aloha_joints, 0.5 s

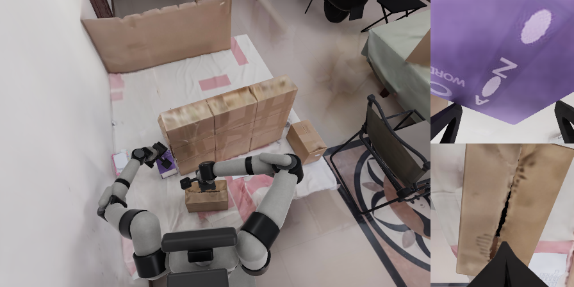R joints -84 34 -89 -121 32 59 -39, 313 -12 190, -2 5 -100, 98 19 -1, 0. L joints -37 38 -39 -74 -56 -20 -55, 571 251 64, 32 3 -95, -70 68 -22, 90. Camera -116 -43 1228, 54 -3 -84, -9 -100 -2
[-0.650, 0.667, -0.679, -1.299, -0.985, -0.342, -0.967, 1.00, -1.462, 0.590, -1.552, -2.107, 0.560, 1.030, -0.687, 0.00]

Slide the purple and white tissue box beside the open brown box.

[-0.642, 0.726, -0.728, -1.371, -0.920, -0.353, -1.027, 1.00, -1.462, 0.590, -1.552, -2.107, 0.560, 1.030, -0.687, 0.00]
